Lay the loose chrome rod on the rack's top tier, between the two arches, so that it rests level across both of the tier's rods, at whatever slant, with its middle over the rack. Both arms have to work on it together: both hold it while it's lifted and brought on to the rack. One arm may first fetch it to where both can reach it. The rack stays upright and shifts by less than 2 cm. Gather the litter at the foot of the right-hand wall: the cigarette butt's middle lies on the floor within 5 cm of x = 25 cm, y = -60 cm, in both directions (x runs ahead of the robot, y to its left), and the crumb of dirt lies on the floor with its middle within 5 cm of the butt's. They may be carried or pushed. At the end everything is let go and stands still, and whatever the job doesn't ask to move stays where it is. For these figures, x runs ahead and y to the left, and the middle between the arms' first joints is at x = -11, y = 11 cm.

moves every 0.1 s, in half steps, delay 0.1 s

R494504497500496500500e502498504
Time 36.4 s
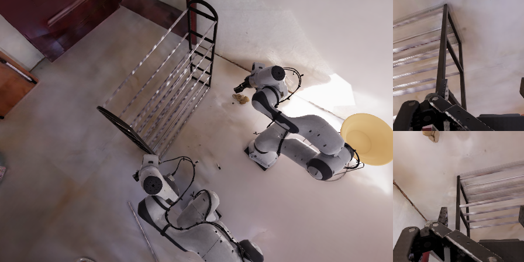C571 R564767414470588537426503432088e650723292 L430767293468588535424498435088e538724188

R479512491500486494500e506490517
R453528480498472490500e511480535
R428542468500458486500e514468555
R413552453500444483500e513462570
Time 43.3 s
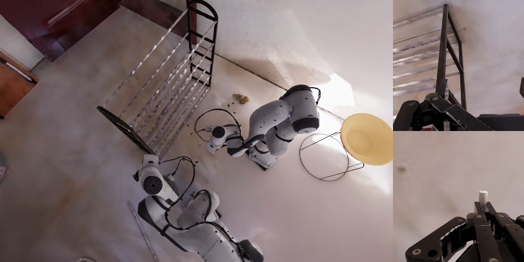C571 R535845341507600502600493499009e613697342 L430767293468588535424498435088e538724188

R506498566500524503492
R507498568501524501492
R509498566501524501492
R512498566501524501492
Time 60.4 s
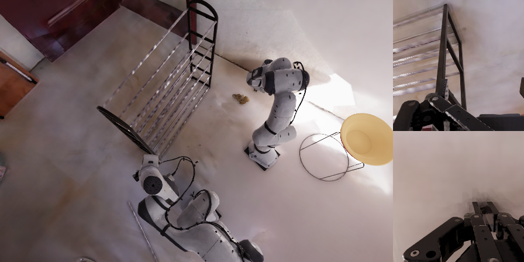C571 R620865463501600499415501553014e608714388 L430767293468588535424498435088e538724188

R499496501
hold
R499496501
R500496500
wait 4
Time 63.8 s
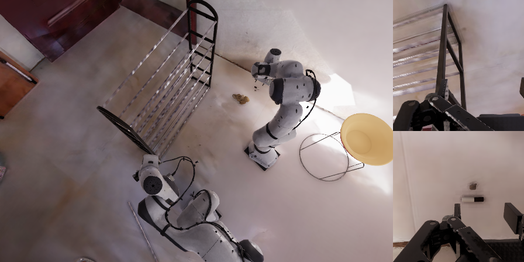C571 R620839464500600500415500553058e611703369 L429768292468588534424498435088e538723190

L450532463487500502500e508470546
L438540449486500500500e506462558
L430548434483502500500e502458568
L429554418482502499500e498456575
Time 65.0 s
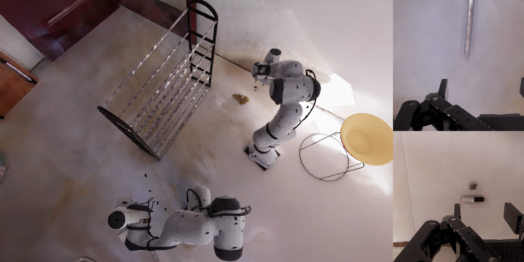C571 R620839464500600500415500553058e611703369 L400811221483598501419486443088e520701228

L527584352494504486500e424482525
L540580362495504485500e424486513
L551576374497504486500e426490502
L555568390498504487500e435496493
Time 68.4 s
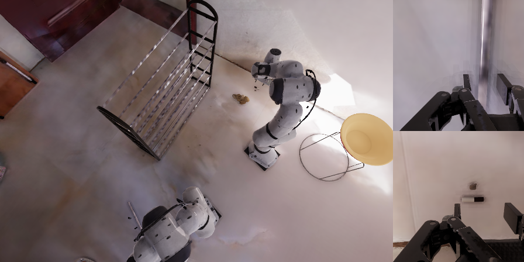C571 R620839464500600500415500553058e611703369 L424865178501600500415501447038e470705218

L499504499500500503462
L501502499500500503462
L501502499500500500464
L501500501500500500474
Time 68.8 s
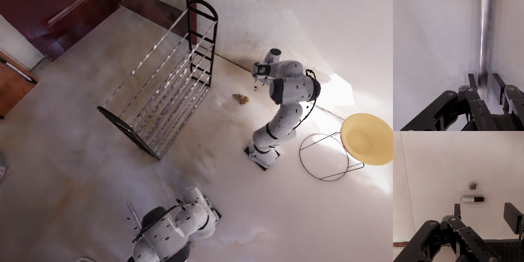C571 R620839464500600500415500553058e611703369 L423865178500600500415500447016e470705218

L500500500500500500484
L501502499500500500489
L501502499500500500489
L501500499500500500489
R486500489500492500500 L496480502500498500490
R471500478500486500500 L492458506500496500490
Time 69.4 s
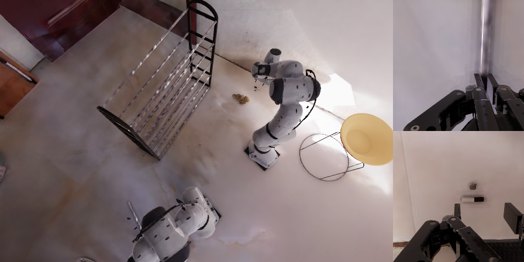C571 R620839463501600500414501551058e611703368 L423865177500600500416500447011e471704219

R454498464500478500500 L482446513500490500490
R449496457501474501500 L476454519500488500490
R447498455501474501500 L468472522499484499490
R447498455501474501500 L462478525500482497490
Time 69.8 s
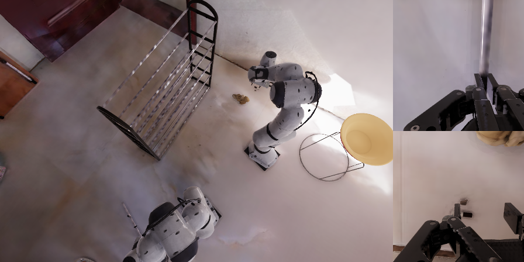C571 R610838456500600500406500535058e611701363 L418856181500600500421500439011e477702222

R445498456500472500500 L455484527501482499490
R445498456500472500500 L457492528500480500490
R447498455500474500500 L457500528500480500490
R447498455501474501500 L457502528500482500490
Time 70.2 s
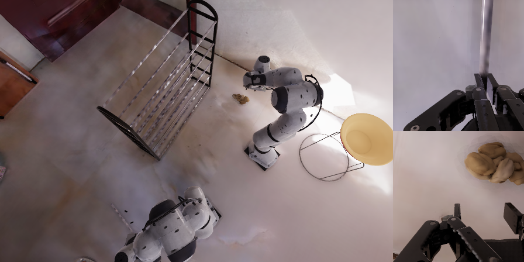C571 R598838447501600499401501515058e611699357 L410854186500600500430500429011e475702224

R448498456501474501500 L454498525500482500490
R448498456501474501500 L457498528500480500490
R447498455500474500500 L455498529501480499490
R448498453501474501500 L457498528501480499490
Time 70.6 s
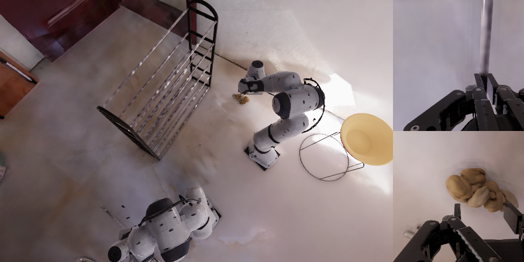C571 R588838438500600499400500495058e611698351 L401855192500600500441500419011e471703225

R448498453501474501500 L455498527500482500490
R449498452501474501500 L457498528499482499490
R446498452500474500500 L458500529499480499490
R448498453500474500500 L457498528500480500490
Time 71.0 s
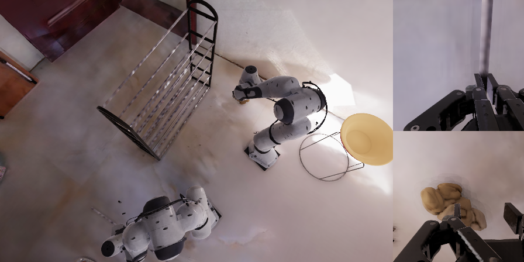C571 R577838429501600500403500476058e611697345 L392855197500600500453500412011e466705227

R451498453500476500500 L457498528500482500490
R449498452501476501500 L458498529501482499490
R449498449500476503500 L455498529501480499490
R448500450500476503500 L457498528500480500490
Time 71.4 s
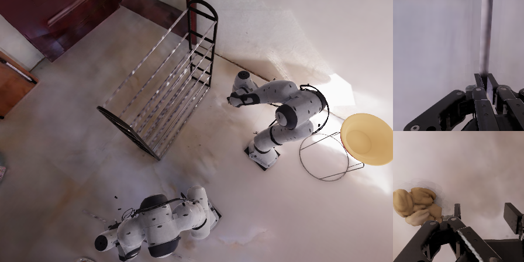C571 R566837419501600500409501458058e611697341 L383855203500600501466501406011e462707229

R451500453499476501500 L460498528499480499490
R449498452500476500500 L458498532499480499490
R451498450500476500500 L458496529499482499490
R452498449500478500500 L461498529500482500490
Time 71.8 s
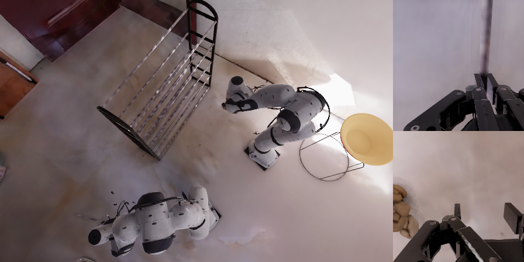C571 R554837408501600500420501440058e611697339 L374855210500600500481500402011e457710231

R452498449499478501500 L463498531500480500490
R452498449499476501500 L460498534500480500490
R452498449500476503500 L460498534499480499490
R452498449500478503500 L461496532500478497490
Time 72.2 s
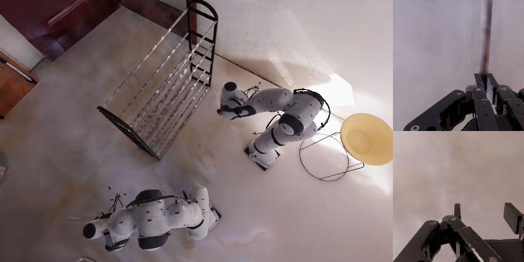C571 R546837400501600500430501429058e611697337 L367855216500600500494500400011e454712234

R452498449499478501500 L467496535500478500490
R453498447500476500500 L471496539500478500490
R452498449500476500500 L491498541500478500490
R452500449500476500500 L504498540499480499490
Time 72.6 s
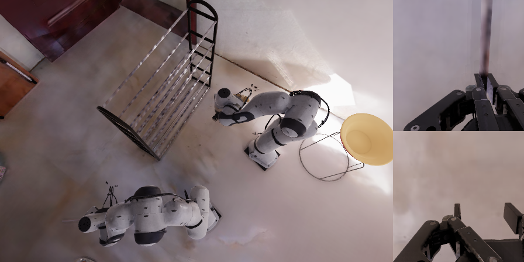C571 R536837389500600501444501417058e610697336 L362855224500600501511501401011e451713237

R453500450499476501500 L522496538500482500490
R455500449499476501500 L532494536500482500490
R455500449499476501500 L539494534500484500490
R453500447500476500500 L539496532499486501490
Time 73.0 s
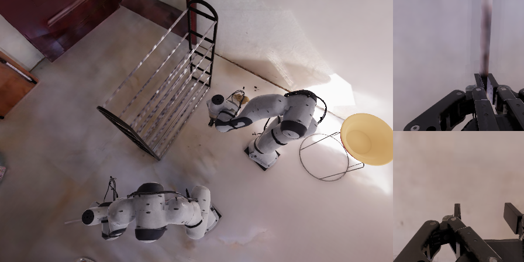C571 R526837379500600501460501408058e607697336 L367855232501600501523501403011e454712240

R453500447499474499500 L539496532499486501490
R455500446499474499500 L543496530499486501490
R458500449500476500500 L542494529500486500490
R458500449499474501500 L542496529500486500490
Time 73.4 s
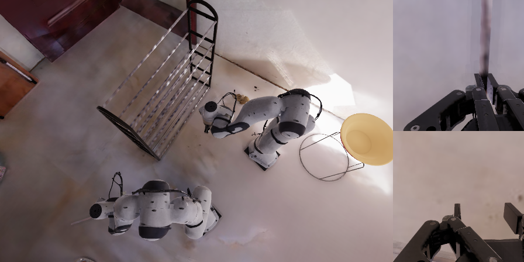C571 R516836366500600500481500402058e603698337 L377855239500600501535501406011e460708242

R459500447499474501500 L543496527500486500490
R456500447500474500500 L543496527499488501490
R456500444500474500500 L544494526499488501490
R458498446500474500500 L544496526497488500490
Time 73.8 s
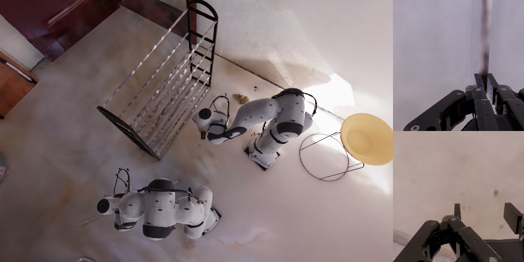C571 R508836356500600501498500400058e599698338 L384855244500600501542501409011e464706242

R459498447500474500495 L544496526500488500490
R459500447500474500495 L542496526500488500490
R459500444499474499500 L543496524500488500490
R461500449499474499500 L544496526499488501490
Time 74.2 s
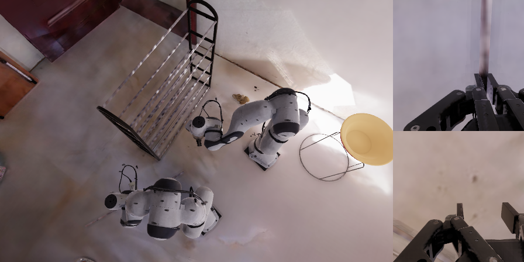C571 R499836345500600500518500402052e593699339 L393855249501600501550500413011e470704243

R459498447500474500500 L544496526499488501490
R459500444500472500500 L546496524499490501490
R460500446500472500500 L544496523500490500490
R458500449500474500500 L546496524500488500490
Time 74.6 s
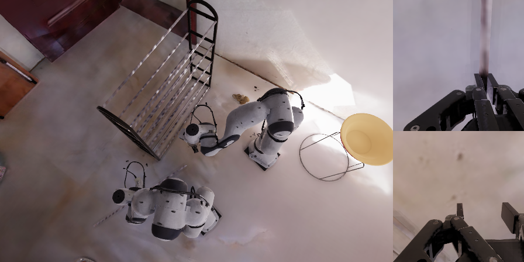C571 R490836332499600500540500408052e586702340 L403855255501600500558500419011e475701242

R459500447501474499500 L543498522500490500490
R462500450501474499500 L537496522499492501490
R475498468500484500500 L522498512
R481500476500488500500 L516496510501496501490
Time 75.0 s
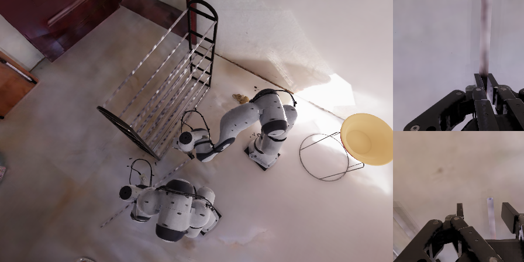C571 R483836324500600500552500415052e580704341 L410855258500600500562500421011e479700241

R482500475500486500500 L513498507501496501490
R478500468499486499500 L516498510500496500490
R482500478499490499500 L513498510
R491500492 L506496506
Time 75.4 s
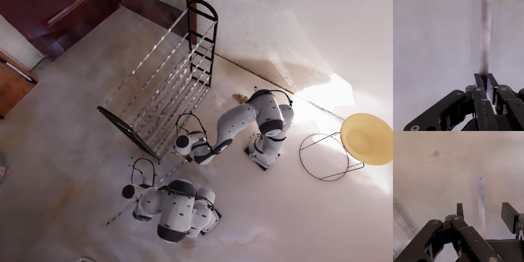C571 R480836319500600499560500420052e577705341 L412855260500600500564500423011e480700241

R493500490501494501500 L507496504500498500490
R494500489503494500500 L509496503
R490500485500494500500 L509496505
R491502486499494499500 L507496504500498500490
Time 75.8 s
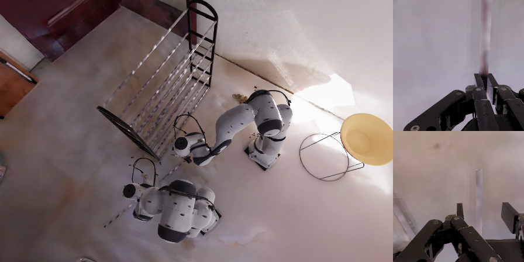C571 R478836317500600500563500422052e575706342 L413855260500600500564500423011e481700241

R491500489500494500500 L509498505
R494500489500494500500 L507498504
R497500492 L504498504
L501496501
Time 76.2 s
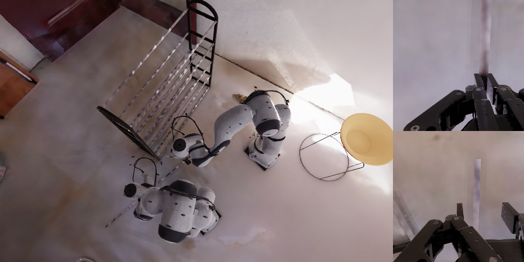C571 R477836315500600500566500425052e574707342 L414855261500600500565500424011e482700241

hold
hold
hold
hold
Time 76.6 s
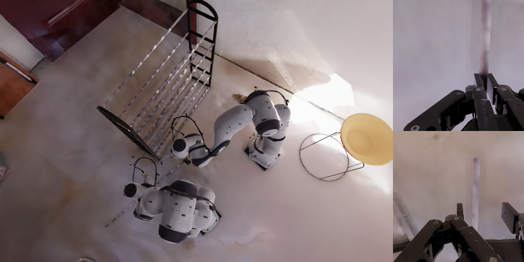C571 R477836315500600500566500425052e574707342 L414854261500600500565500424011e482699240

hold
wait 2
R500516500500500500493
R500532500500500500493
R499554499500502500489
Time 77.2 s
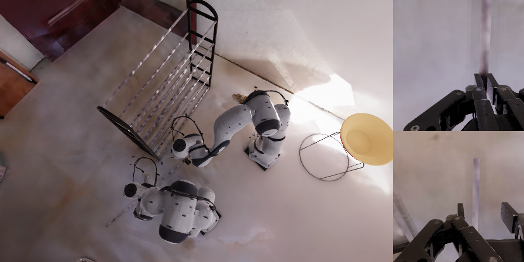C571 R477840315500600500566499425044e571708342 L414854261500600500565500424011e482699240

R499556499501502501495
R499536499
R497526500501500501495
R499524501500500500495
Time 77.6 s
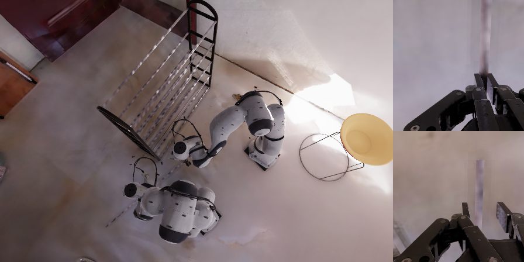C571 R477847315500600500565500424039e566711343 L414854261500600500565500424011e482699240

R499532499
R497526497
R496512499
R499510499
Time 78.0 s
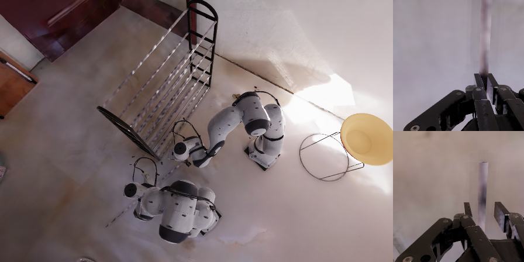C571 R477852315500600500565500424035e564713344 L414854261500600500565500424011e482699240

R497514500
R497516500
R497514500
R499512499
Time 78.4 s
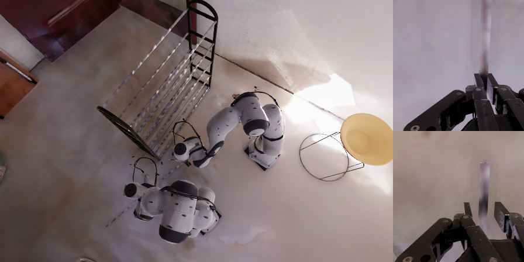C571 R477855315501600500565500424035e562715344 L414854261500600500565500424011e482699240

R499508499501500501465
R499504499499500501465
R497498500499502501469
R499498499500502500478
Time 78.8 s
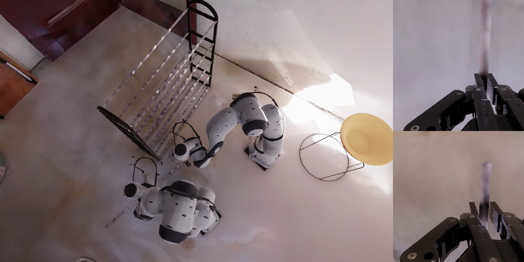C571 R477856315500600500565500424012e561715344 L414854261500600500565500424011e482699240

R499500499500500500488
R499500499500500500488
R500500500500500500489
hold
R504474507 L507476507501498501490
R510448515 L513450512
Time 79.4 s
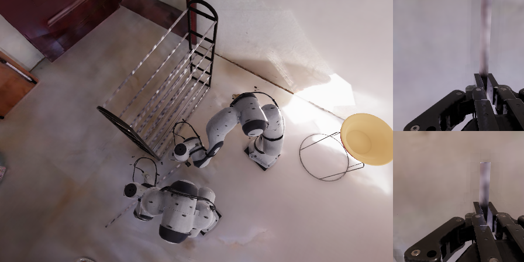C571 R477855315500600500565500424012e564713344 L414853261500600500565500424011e487699238

R522410524501498501490 L525414521
R526396525 L530398523500498500490
R528392526501498501490 L532394525500498500490
R528394529 L533396526501496501490
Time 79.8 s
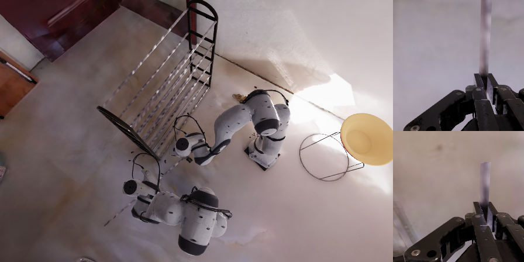C571 R481832322499600502566502425012e580704340 L420831267498600502566503425011e509699228

R529396530500498503490 L535398527
R528396532502498504490 L533396532501498501490
R530396532 L532398533503498503490
R531398535503498503490 L535400533
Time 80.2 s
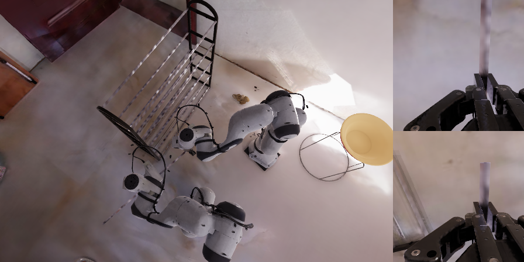C571 R486813328497600504567505426012e597699335 L425812272496600503567505426011e527704220

R531398537503498503490 L536400537506498503490
R531400537504498504490 L535398539506498503490
R531402540504498504490 L536402540506498503490
R532404542503498506490 L536400543504498504490
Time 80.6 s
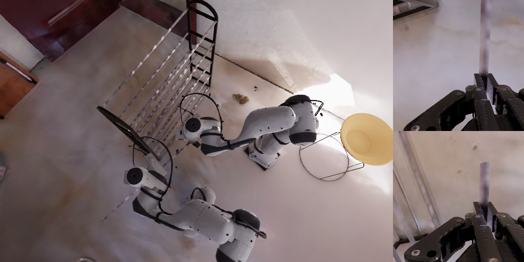C571 R492792336493600507568510427012e613698328 L432791279493599507568510427011e538710214

R532404544503498506490 L538402547504498504490
R534404543506498506490 L539402546506498506490
R534404543506498506490 L538404547507498504490
R534404546506498506490 L538404547507498504490
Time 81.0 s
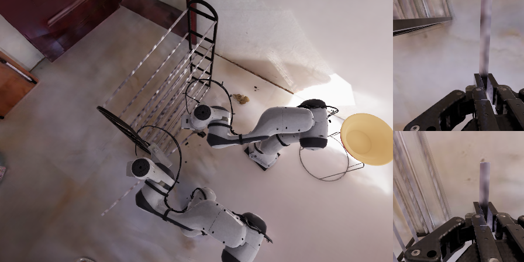C571 R498772346489599512568516429012e625700324 L439770289488599512568517429011e544714212

R532404547506500508490 L537404549507498504490
R531404546507500507490 L535404550507500507490
R531404543507500507490 L534404549507500507490
R528404543507500507490 L531404549509500508490
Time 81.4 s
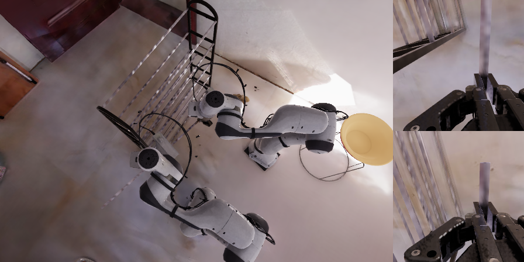C571 R505752356484597517567524430012e633702321 L446750298483597517567524430011e546715212

R525402543509500508490 L527402550510500507490
R524402542510500510490 L524402550510502507490
R522400540510502510490 L520400552510502507490
R521400539510502510490 L520400552510502507490
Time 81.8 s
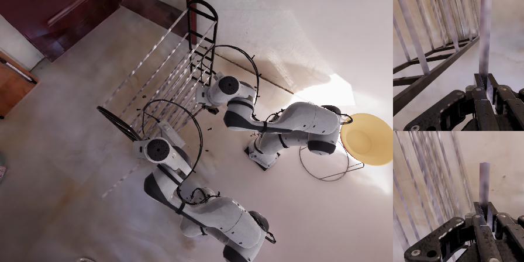C571 R510731366477594525565534432012e636703320 L450729308476594525565535432011e545714215

R519398538512502511490 L517400552512502508490
R516398538512502511490 L514398552512504511490
R515398536513504512490 L511398552512504511490
R514398535512504511490 L508400552513504510490
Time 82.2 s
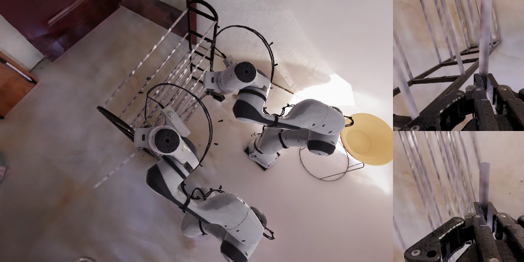C571 R514709374470589534560545434012e636703319 L453708318469589534559546434011e542711219

R511400538514504511490 L506400555513506510490
R511402538514506511490 L504402559513506510490
R512412545512508511490 L500408572513508510490
R511418549510508510490 L498416581512510508490
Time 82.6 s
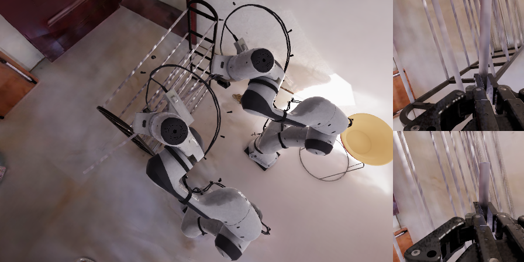C571 R517689383464582545552557437012e633702320 L454688329464582544552557437011e536706225

R508438549507510507490 L494436582510512507490
R507454542506510506490 L492450575507512504490
R505472538504510504490 L493468571504510504490
R505476538504510504490 L493472571504510504490
